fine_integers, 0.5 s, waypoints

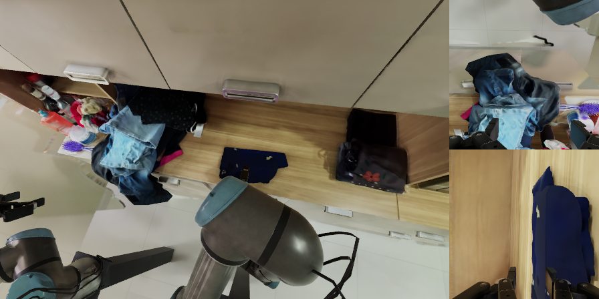R 532 -250 71, 93 4 -36, -36 -2 -93, 40. L 264 364 306, 48 1 -88, 0 100 1, 88. Camera 314 -297 857, 35 18 -92, 21 -97 -11
53218,-24966,7057,-15059,14353,-9869,3982,26385,36411,30588,80,26449,149,8759

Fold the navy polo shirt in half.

50928,-25028,9825,-15807,15152,-9151,6610,26385,36410,30589,80,26449,149,8760
